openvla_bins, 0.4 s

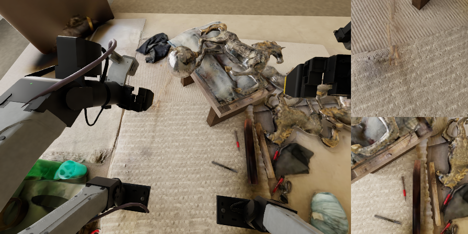R 297 -60 298, 9 -2 100, 99 8 -8, 94. L -129 -77 451, 32 -18 93, 92 30 -26, 94. Camera 696, -5 -42 -90

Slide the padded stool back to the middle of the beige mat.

128 128 128 128 128 128 255 161 140 158 142 148 147 255
